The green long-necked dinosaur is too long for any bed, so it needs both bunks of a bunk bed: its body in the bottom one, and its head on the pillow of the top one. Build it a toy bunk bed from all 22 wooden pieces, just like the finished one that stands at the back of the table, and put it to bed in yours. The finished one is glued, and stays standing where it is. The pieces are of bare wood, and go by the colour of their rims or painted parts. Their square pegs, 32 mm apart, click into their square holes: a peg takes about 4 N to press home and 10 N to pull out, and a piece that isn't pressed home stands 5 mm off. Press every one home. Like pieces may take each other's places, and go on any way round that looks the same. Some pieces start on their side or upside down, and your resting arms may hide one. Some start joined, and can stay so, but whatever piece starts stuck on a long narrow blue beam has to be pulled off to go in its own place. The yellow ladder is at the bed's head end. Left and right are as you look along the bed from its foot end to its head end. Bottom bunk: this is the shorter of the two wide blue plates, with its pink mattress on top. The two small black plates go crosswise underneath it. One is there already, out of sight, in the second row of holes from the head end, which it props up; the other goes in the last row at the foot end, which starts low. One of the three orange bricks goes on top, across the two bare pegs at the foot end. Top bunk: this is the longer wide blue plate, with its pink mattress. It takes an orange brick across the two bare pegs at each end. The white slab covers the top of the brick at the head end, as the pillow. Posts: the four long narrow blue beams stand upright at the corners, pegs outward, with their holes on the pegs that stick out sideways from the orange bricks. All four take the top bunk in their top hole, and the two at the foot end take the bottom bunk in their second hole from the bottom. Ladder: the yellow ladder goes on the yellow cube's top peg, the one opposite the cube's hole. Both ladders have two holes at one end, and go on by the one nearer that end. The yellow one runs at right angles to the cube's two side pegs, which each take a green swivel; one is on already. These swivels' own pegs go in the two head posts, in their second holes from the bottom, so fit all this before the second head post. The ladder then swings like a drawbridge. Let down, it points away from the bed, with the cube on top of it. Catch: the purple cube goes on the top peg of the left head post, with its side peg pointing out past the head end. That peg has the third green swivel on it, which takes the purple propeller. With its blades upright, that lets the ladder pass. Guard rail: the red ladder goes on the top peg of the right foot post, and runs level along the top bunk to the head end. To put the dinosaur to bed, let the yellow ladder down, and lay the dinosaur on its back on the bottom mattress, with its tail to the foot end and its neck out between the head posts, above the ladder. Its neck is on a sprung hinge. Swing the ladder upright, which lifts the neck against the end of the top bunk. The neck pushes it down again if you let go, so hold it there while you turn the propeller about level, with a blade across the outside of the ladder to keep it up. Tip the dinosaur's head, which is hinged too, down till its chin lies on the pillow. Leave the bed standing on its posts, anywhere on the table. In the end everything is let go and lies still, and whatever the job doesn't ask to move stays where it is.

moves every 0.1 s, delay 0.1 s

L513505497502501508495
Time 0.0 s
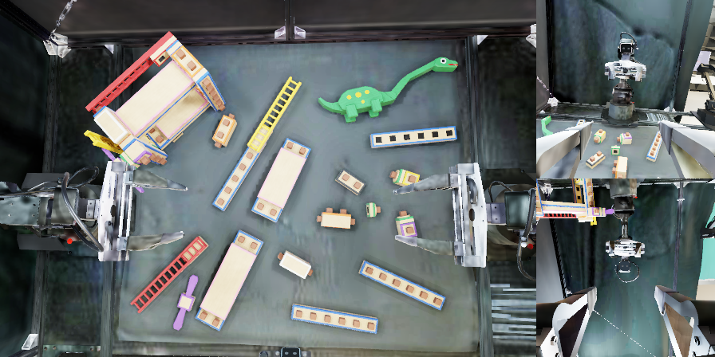C584 R544638248400501502498496400062 L463635250600493499501508600061

L527510493504502515495
L536512490506503519500
L538513488506504520500
L536515486506505520500
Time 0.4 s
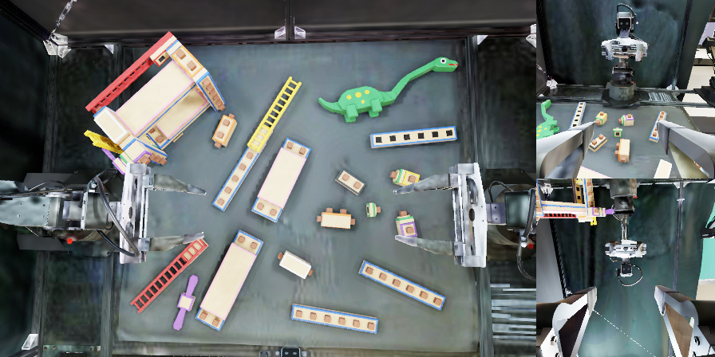C584 R544638248400501502498496400062 L473641248599515497503502600057

L535515485506505520500
L533516484506506520500
L532518483506506520500
L530519483506506519500
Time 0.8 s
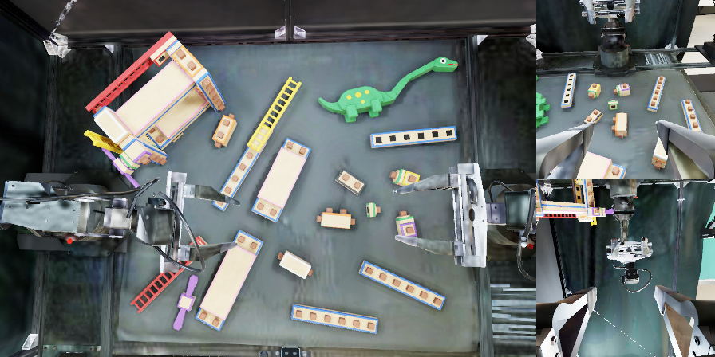C584 R544638248400501502498496400062 L483648244592538494508497600057

L528520483506506519500
L525521482506507518500
L524521482506508518500
L522522481505508518500
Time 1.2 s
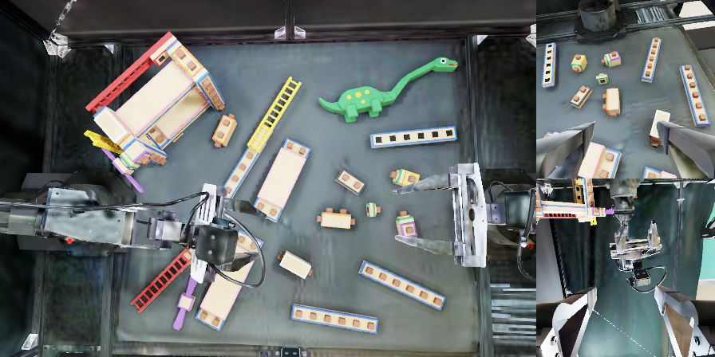C584 R544638248400501502498496400062 L492658240578562491517493598057

L520522481505508518500
L518523480504508518500
L516523480504509517500
L514524480504509517500
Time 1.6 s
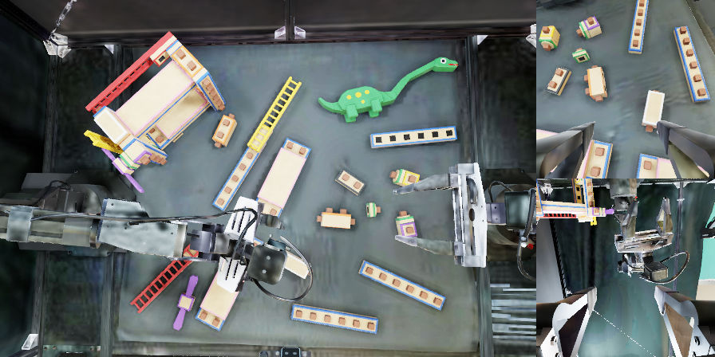C584 R544638248400501502498496400062 L498670234559580489528492596057

L512524480504509517500
L509523480504509517500
L507519482503508515500
L506511485502506510500
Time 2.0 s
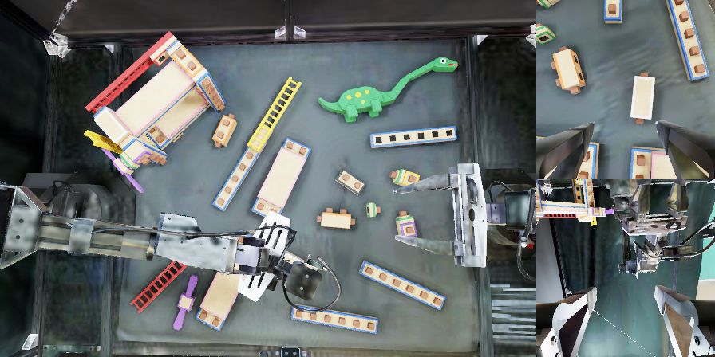C584 R544638248400501502498496400062 L501684228534593488541497591057

L506506488501504505500
L506505491500503502500
L506503492500503501500
L505500493500502500500
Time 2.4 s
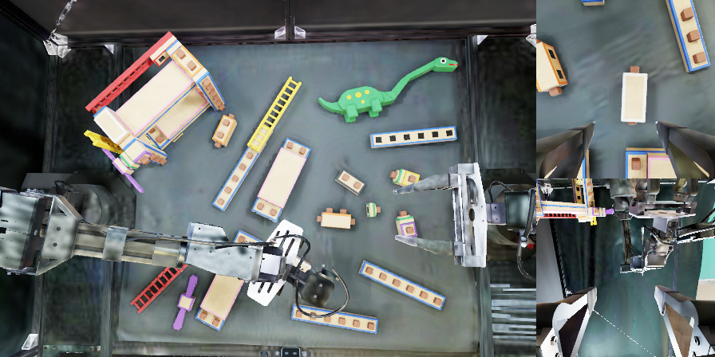C584 R544638248400501502498496400062 L502689226526596489545498589057

L505497492499502500500
L505495493
L505495494499501499500
L505495494500501499500
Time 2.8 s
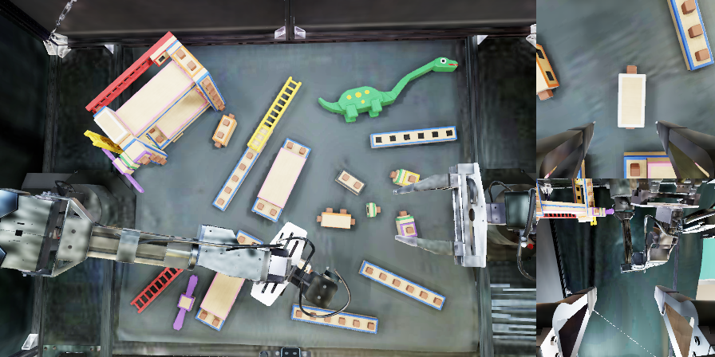C584 R544638248400501502498496400062 L502694225522597489546500589057

L505495493
L505492494499502498500
L504489495
L505487496499500497500
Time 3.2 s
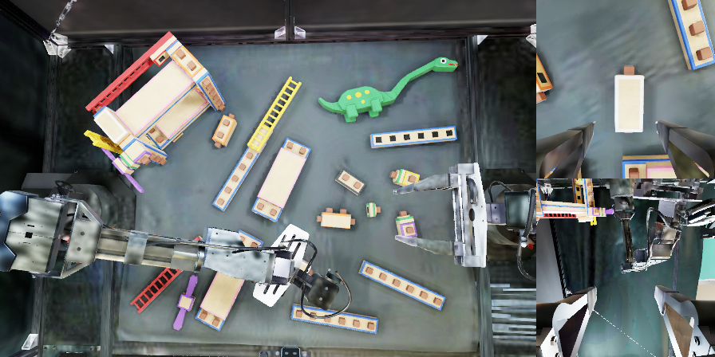C584 R544638248400501502498496400062 L502696224520597489548501588057

L505486497499500497500
L505486497499500497500
L504487497499500497500
L504488498499500497500
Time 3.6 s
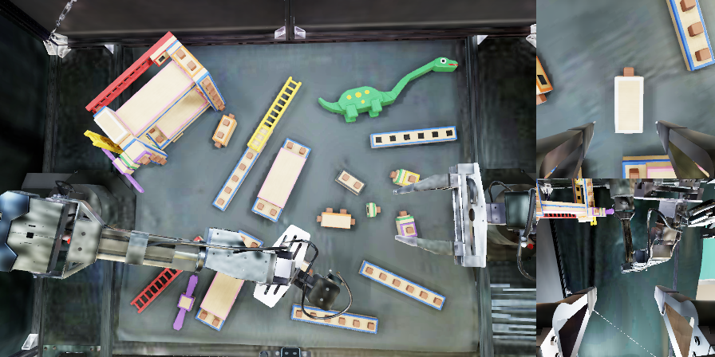C584 R544638248400501502498496400062 L503695224520597489548500588057

L502490498
L502491499
L501494499
L501497499
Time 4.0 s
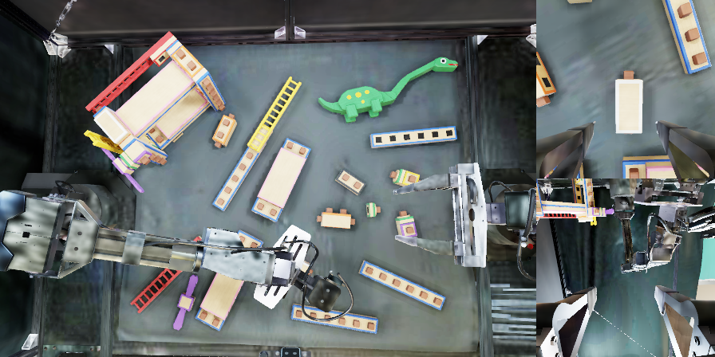C584 R544638248400501502498496400062 L503693224522597488548500588057

hold
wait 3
L501509499
L502520498
L501519498
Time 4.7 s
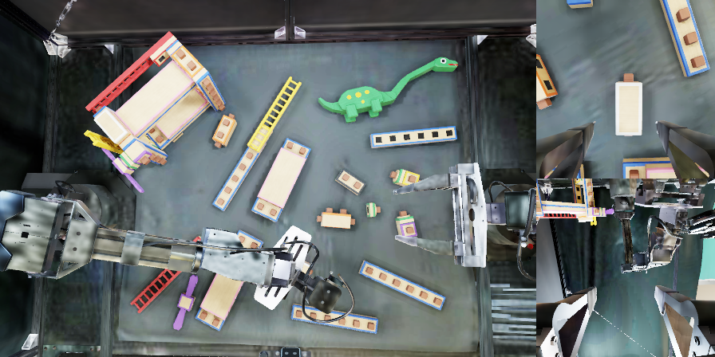C584 R544638248400501502498496400062 L504693223524596488548500588057

L498526499
L497529500
L497531500
L496525500
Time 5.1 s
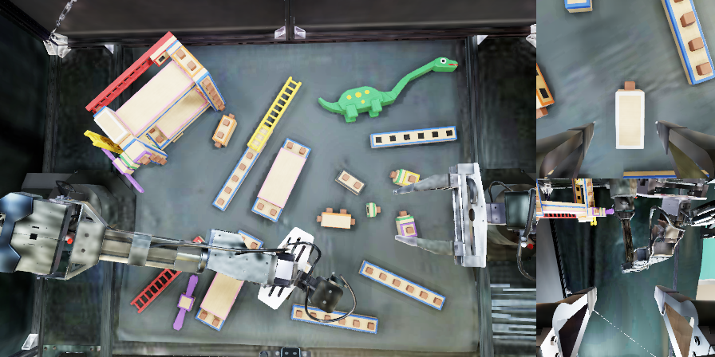C584 R544638248400501502498496400062 L506698223525596487548499588057

L496522500
L496521500
L495522500
L495522501
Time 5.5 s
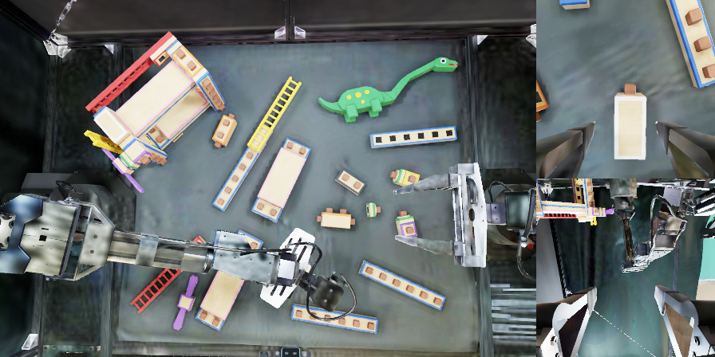C584 R544638248400501502498496400062 L507701222525596487548499588057

L495521500
L495521500
L494519501
L494516501
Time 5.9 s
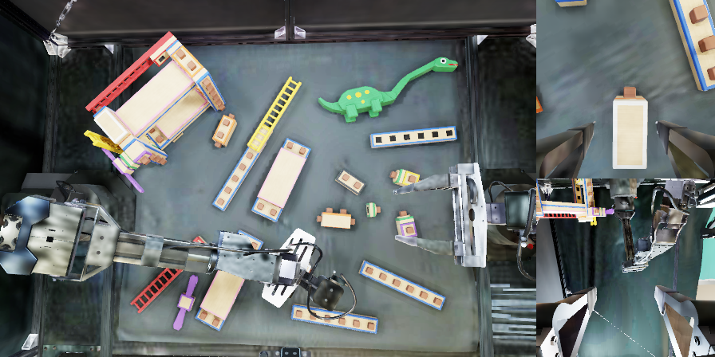C584 R544638248400501502498496400062 L507704222525596487548499588057

L494513502
L494514501
L494513501
L493513501
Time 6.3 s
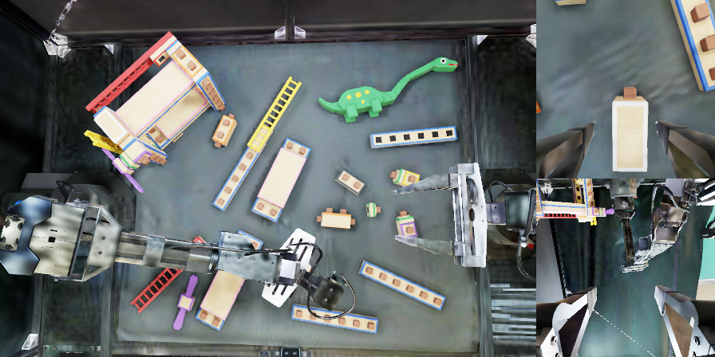C584 R544638248400501502498496400062 L507705222524596487548500588057

L495509500
L497505501
L498503500
hold
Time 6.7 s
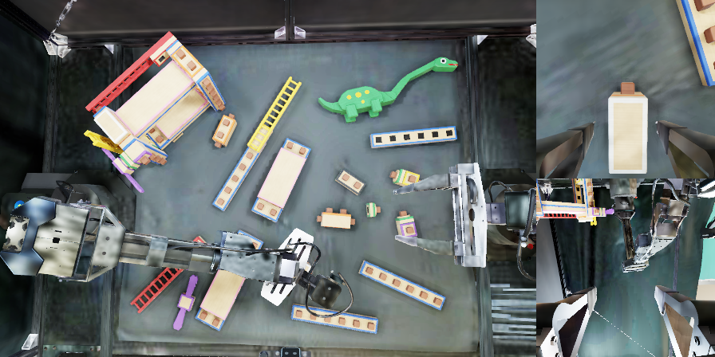C584 R544638248400501502498496400062 L506707222522597488548500588057

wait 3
L501502501
L501503501
L500505501
L500505501
L500505501
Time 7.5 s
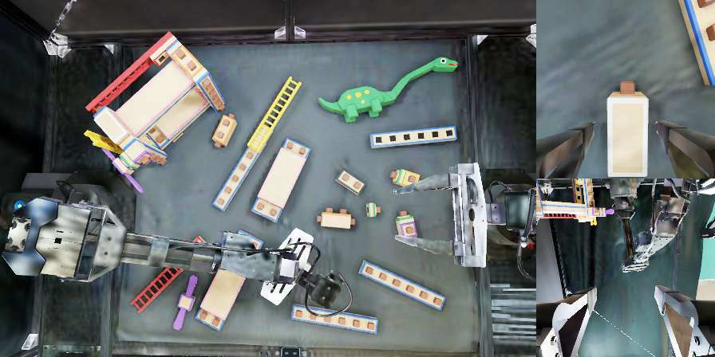C584 R544638248400501502498496400062 L506709222522597488548500588057

L500504501
L500505501
L500504500
L500505500
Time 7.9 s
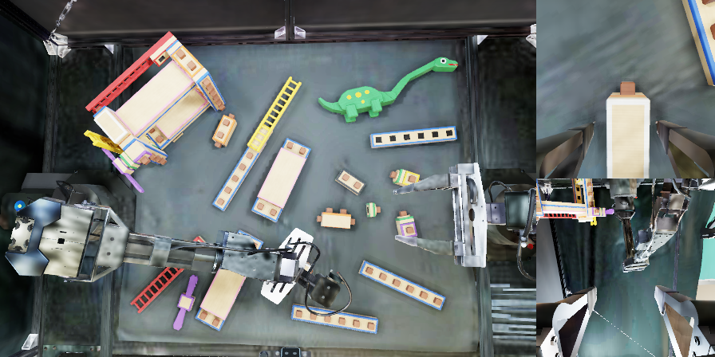C584 R544638248400501502498496400062 L506710222522597488548500588057

L500505500
L500505500
L500504500
L500506500
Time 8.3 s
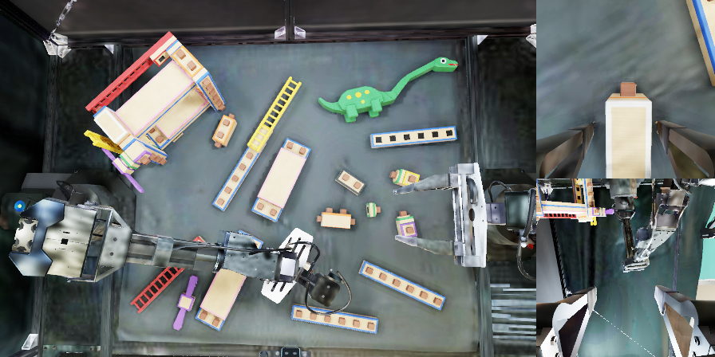C584 R544638248400501502498496400062 L506712222522597488548500588057

L499505500
L500505500
L499505500
L500500500
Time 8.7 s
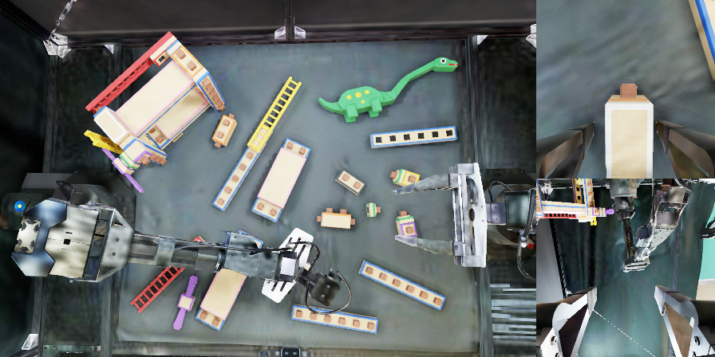C584 R544638248400501502498496400062 L506713222523596488548500588057

L500500500500500500500
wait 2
L499496500
L499491501
L498486501
L499482501
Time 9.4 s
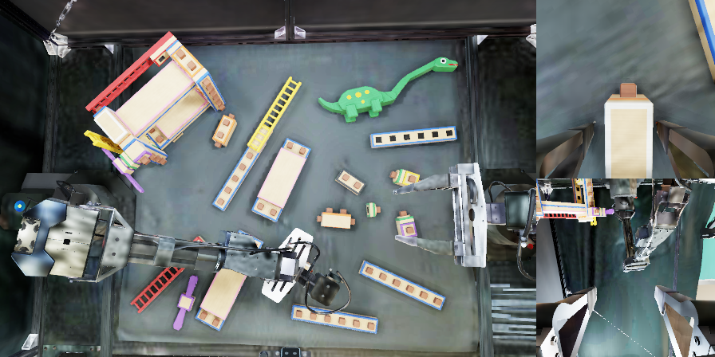C584 R544638248400501502498496400062 L505712222522597488548500588057

L501482501
L503486500
L504488500
L504490500
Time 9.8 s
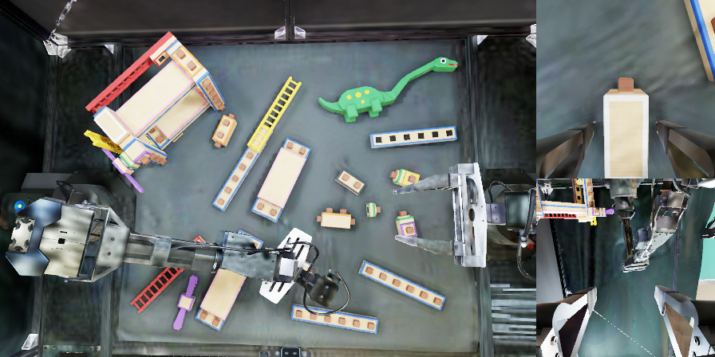C584 R544638248400501502498496400062 L505711222521597488549500587057

L503490500
L504490500
L504491500500499498460
L502495500500499499460
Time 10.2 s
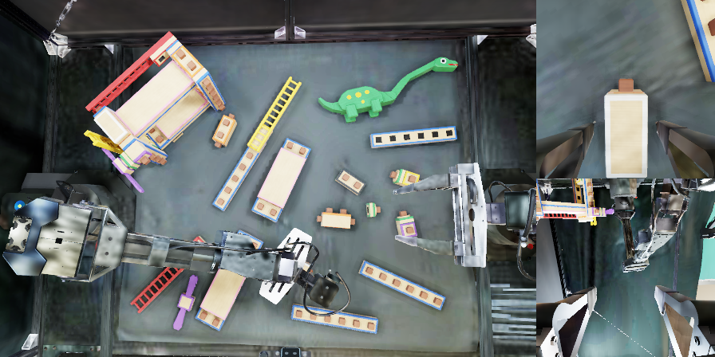C584 R544638248400501502498496400062 L505709222522597488548500588043

L502496500500499499460
L502497500500500500470
L501498500500500500470
L501499500500500500470
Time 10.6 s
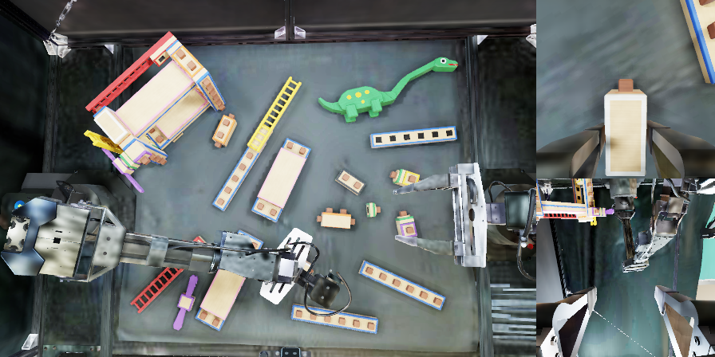C584 R544638248400501502498496400062 L505708222522597488548500588031

hold
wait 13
L500492500
L500484499
L500472499
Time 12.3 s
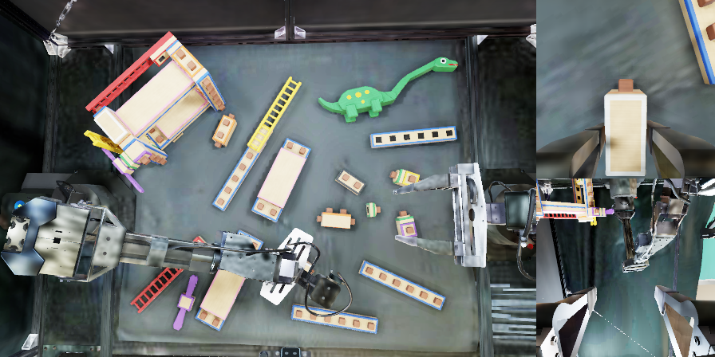C584 R544638248400501502498496400062 L505707222522597488548500588031

L499464498
L489469489501499499490
L480476478502499498490
L479486476
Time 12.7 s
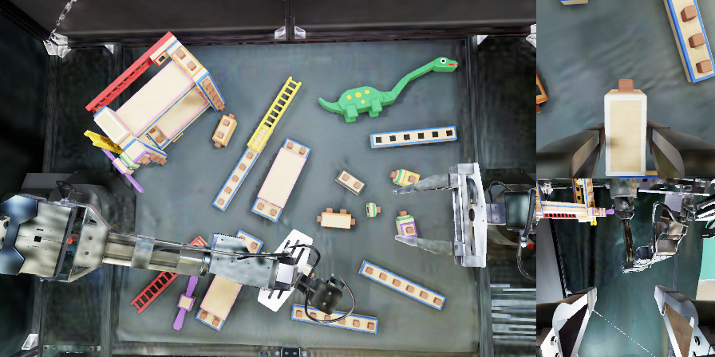C584 R544638248400501502498496400062 L504696220524597490546498589031

L473493475502501499490
L469497477502499499490
L467497476502499498490
L476499483
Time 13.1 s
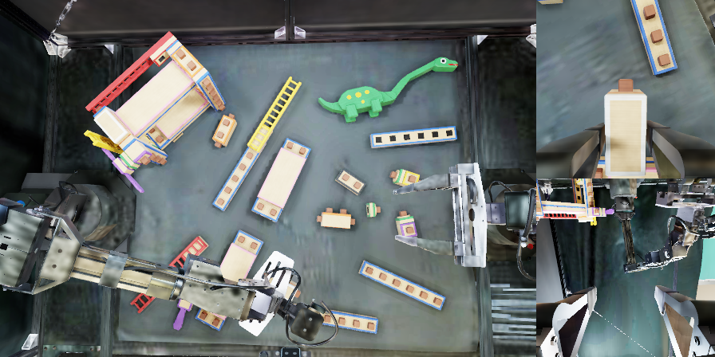C584 R544638248400501502498496400062 L496693212526596491545496589031

L475500484502500499490
L471501485502499498490
L468500482
L464500478501501497490
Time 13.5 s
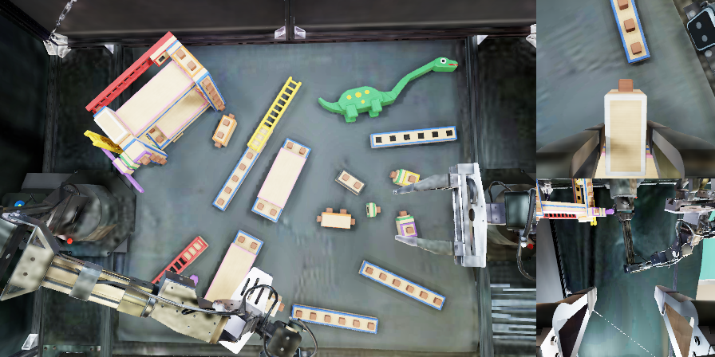C584 R544638248400501502498496400062 L487691205528596493544494590031

L462500481501500497490
L466502485
L465503486501501497490
L463503487500501497490
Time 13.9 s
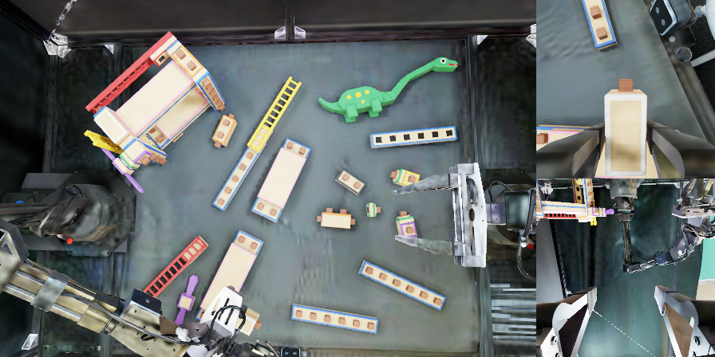C584 R544638248400501502498496400062 L476690197532594493543492590031

L464503489500502497490
L464505489500502497490
L467506493500501497490
L470507494500502498490
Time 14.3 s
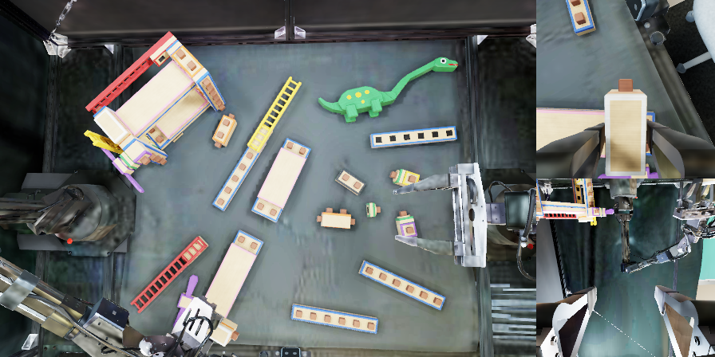C584 R544638248400501502498496400062 L463689191538592490542492590031

L480507497
L486513500501501500490
L489517502501501500490
L489519502
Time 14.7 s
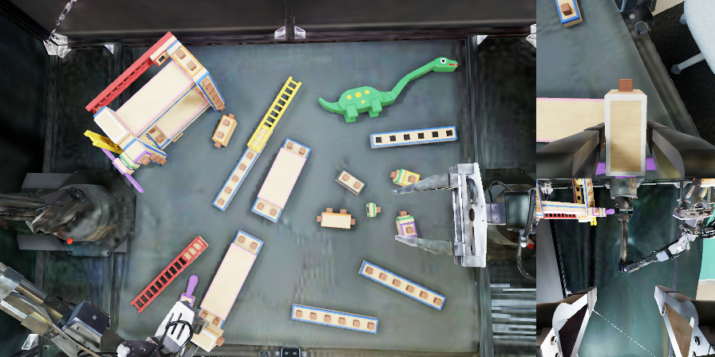C584 R544638248400501502498496400062 L458690190540591488543493590031

L490517501501501500490
L492514502
L495514502
L496515503
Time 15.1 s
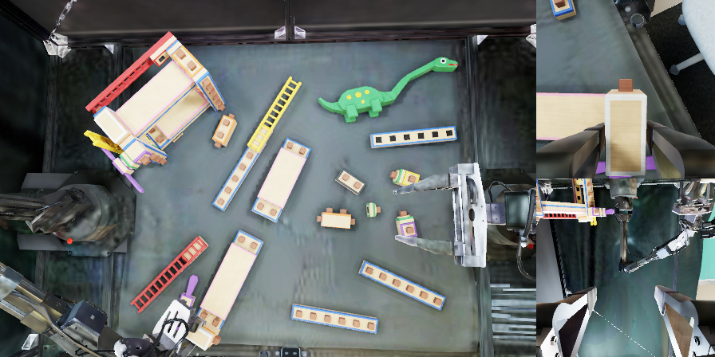C584 R544638248400501502498496400062 L456692189541591487543493590031

L497517504
L496519504503501501490
L496518504503501502490
L496516504503501502490
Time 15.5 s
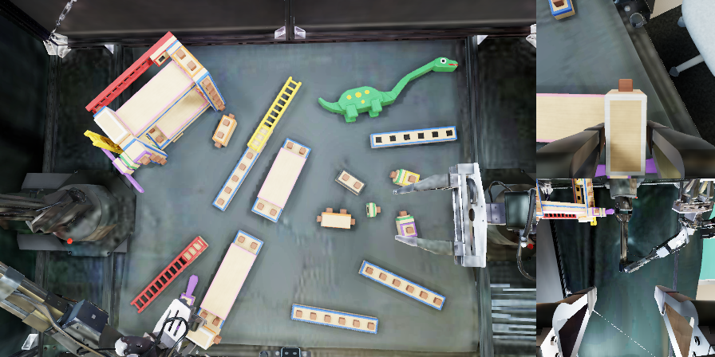C584 R544638248400501502498496400062 L456694189541590487543493590031

L496514505503501502490
L496513505503501502490
L496512505504501502490
L497512505504500502490
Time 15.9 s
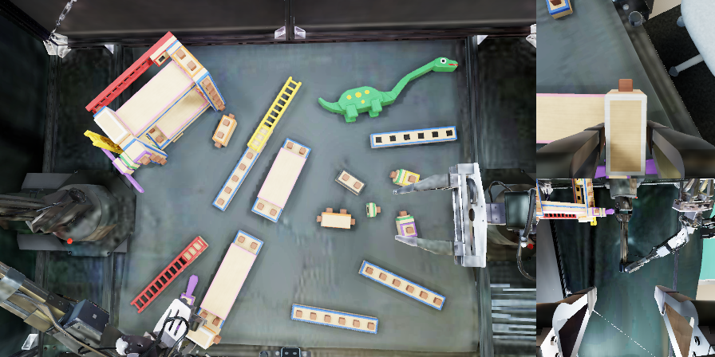C584 R544638248400501502498496400062 L456695189541590487544493590031

L497509504503500502490
L498506502
L498503501
hold
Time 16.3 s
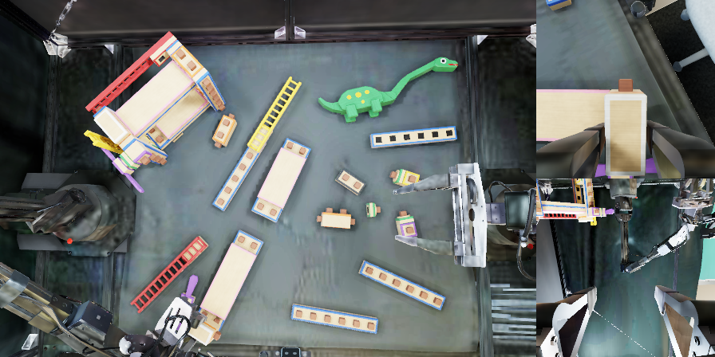C584 R544638248400501502498496400062 L455697190540591489544492590031

hold
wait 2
L500503500
L499505501
L499506501499501500490
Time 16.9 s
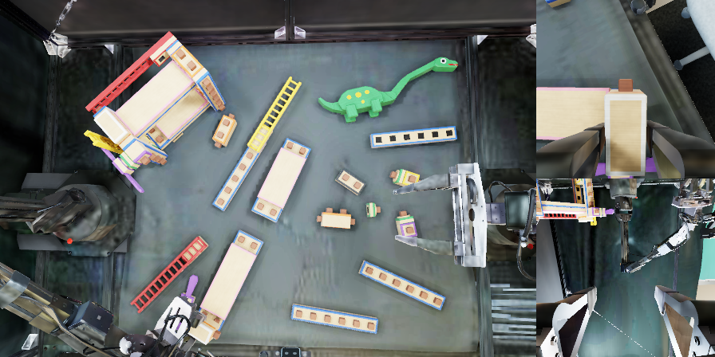C584 R544638248400501502498496400062 L455698190539591489544492590031

L500507501
L501505502
L502503503
L503500504
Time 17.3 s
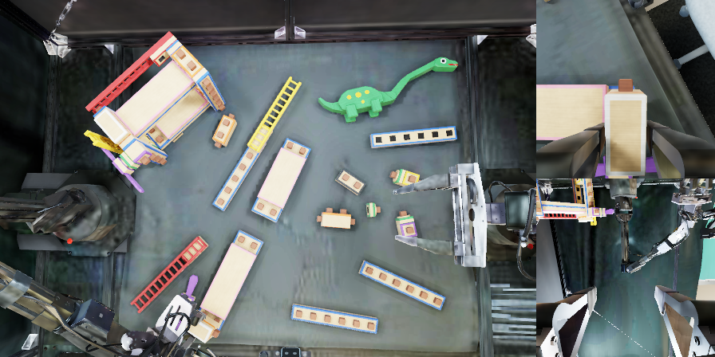C584 R544638248400501502498496400062 L454700190539591488545493589031

L505499505
L505499506
L505499505
L505498505
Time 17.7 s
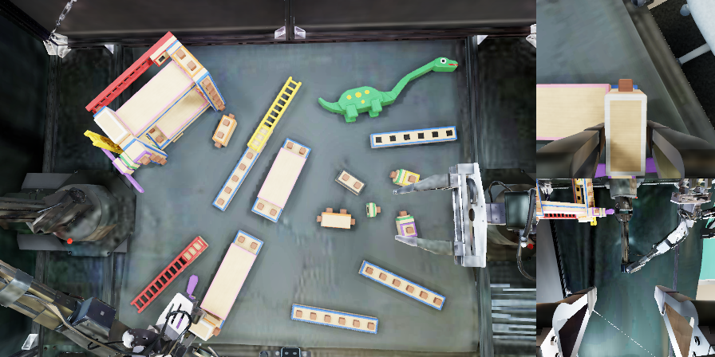C584 R544638248400501502498496400062 L454701191539592488545492589031

L505498505
L505498505
L504498504
L504498504
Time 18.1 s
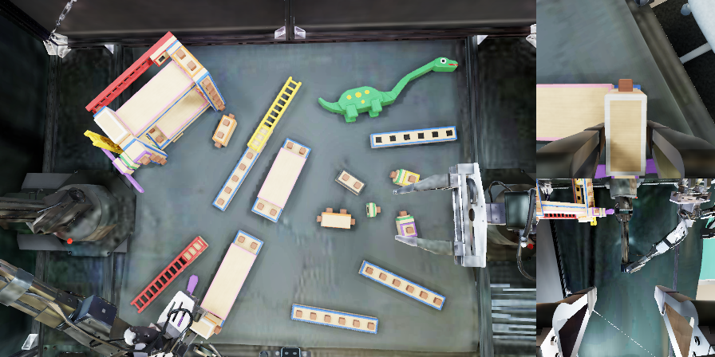C584 R544638248400501502498496400062 L455701192538592488545492589031

L505498504
L504498504
L504498504
L504498504
L504498504
L503499503
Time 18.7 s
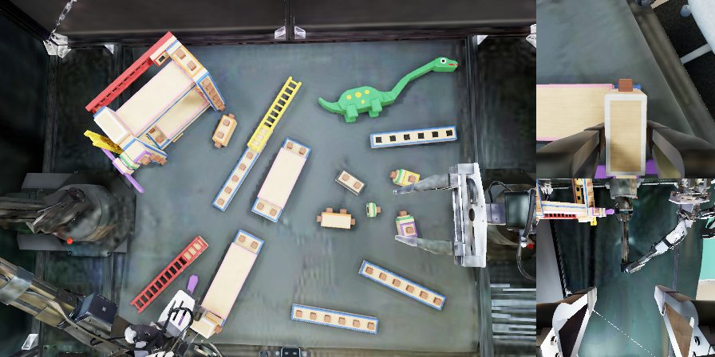C584 R544638248400501502498496400062 L455701193539591488545493589031

hold
hold
hold
hold
hold
hold
hold
L500501499
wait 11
L501501499
L502501499
L503501499
L504500498
L504500497
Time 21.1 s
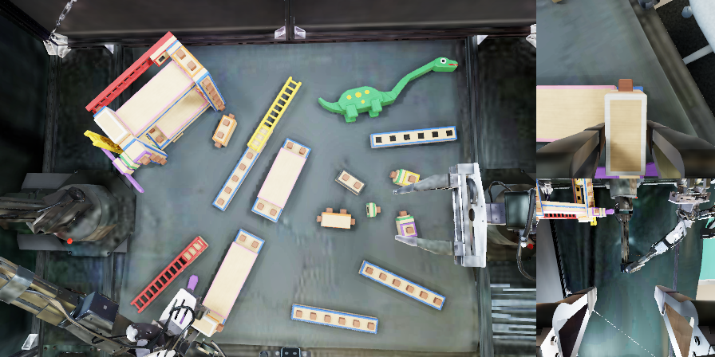C584 R544638248400501502498496400062 L456701193539591488545492589031

L505499497
L505498497
L506497497
L506497498499499500490
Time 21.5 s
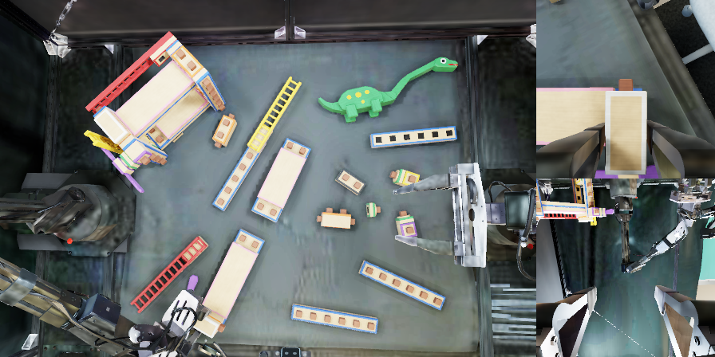C584 R544638248400501502498496400062 L457701192539592488545492589031

L506498500498498500490
L505499501497498500490
L505499500497498500490
L505500502498499503490
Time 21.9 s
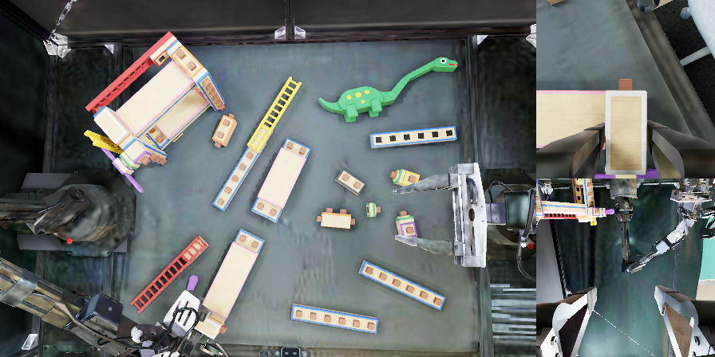C584 R544638248400501502498496400062 L458701192539591487544495590031

L503501502499499506490
L504501503500498507490
L504501503500497507490
L504502502501498507490
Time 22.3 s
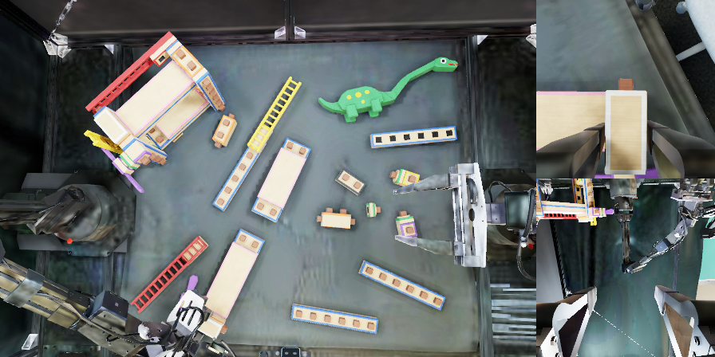C584 R544638248400501502498496400062 L457702192532594486544498590031

L505500502502499506490
L505500501502501506490
L505499501502501505490
L504498500501501503490
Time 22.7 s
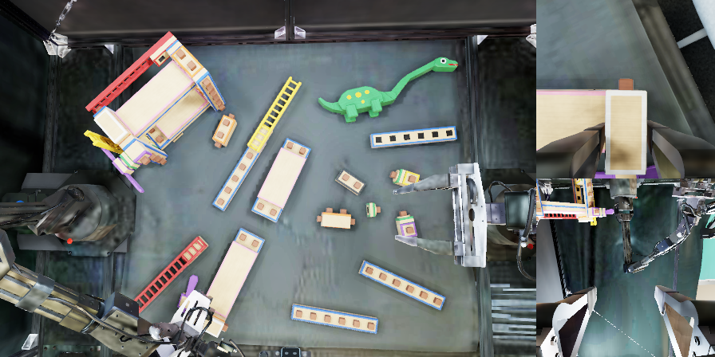C584 R544638248400501502498496400062 L458703192524596489545499589031

L503499501500502501490
L502499501
L502499500
L502499500
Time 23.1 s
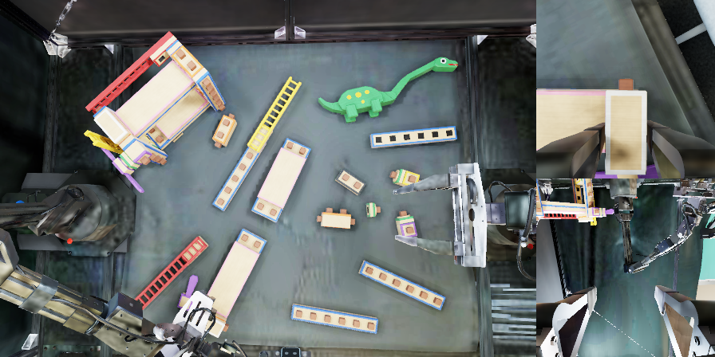C584 R544638248400501502498496400062 L458703192523597489546500589031

L502499500
L502499500
L502499500
L502499500
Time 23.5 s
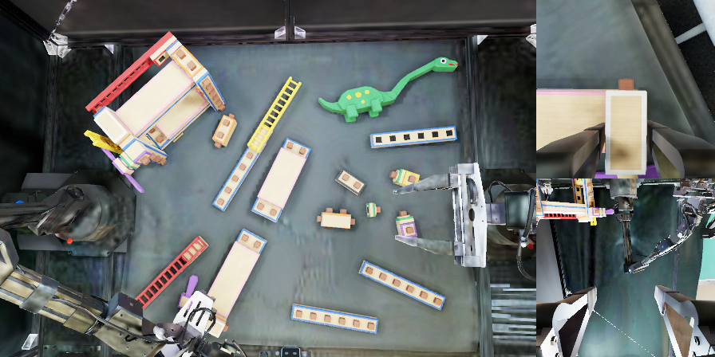C584 R544638248400501502498496400062 L458703192523597488547500588031

L502499500
L497507504
L492514508501500499490
L491515509
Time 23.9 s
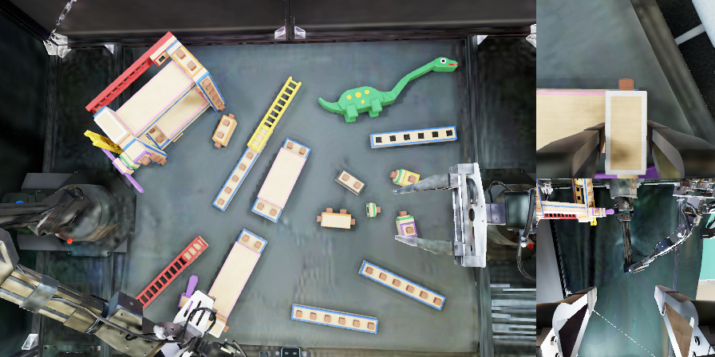C584 R544638248400501502498496400062 L458704192524596487547500588031

L490515509504500500490
L489514509507499501490
L490513510506499505490
L490512510504499508490
